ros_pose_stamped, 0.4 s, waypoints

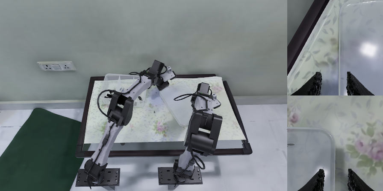R 308 -367 60, 16 -39 -90, -91 -41 1, 30. L 527 -175 66, 38 -54 -75, -90 -41 -16, 31. Camera -153 -37 938, 56 0 -83, -2 -100 -2
right_pose: {position: {x: 0.3084, y: -0.3667, z: 0.0595}, orientation: {x: 0.821, y: -0.527, z: 0.180, w: 0.124}}
right_gripper: {position: 0.0296}
left_pose: {position: {x: 0.5266, y: -0.1752, z: 0.0657}, orientation: {x: 0.772, y: -0.530, z: 0.330, w: 0.121}}
left_gripper: {position: 0.0309}

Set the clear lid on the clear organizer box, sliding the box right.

right_pose: {position: {x: 0.3086, y: -0.3657, z: 0.0328}, orientation: {x: 0.821, y: -0.527, z: 0.179, w: 0.126}}
right_gripper: {position: 0.0295}
left_pose: {position: {x: 0.5259, y: -0.1776, z: 0.0353}, orientation: {x: 0.766, y: -0.533, z: 0.336, w: 0.123}}
left_gripper: {position: 0.0322}
